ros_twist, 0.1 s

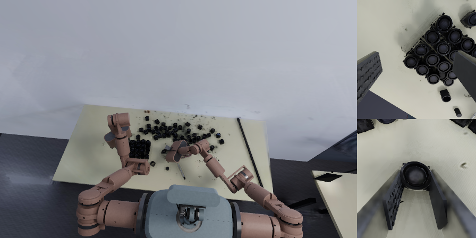R 456 160 23, 22 58 -79, 94 -34 1, 28. L 435 422 143, 3 2 -100, 68 -73 1, 82. Camera -89 40 1396, 51 3 -86, 9 -100 1

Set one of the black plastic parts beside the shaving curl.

right_twist: {linear: {x: 0.014, y: 0.000, z: -0.004}, angular: {x: 0.00, y: -0.02, z: -0.01}}
right_gripper: {position: 0.044}
left_twist: {linear: {x: 0.000, y: 0.000, z: 0.000}, angular: {x: 0.00, y: 0.00, z: 0.00}}
left_gripper: {position: 0.082}
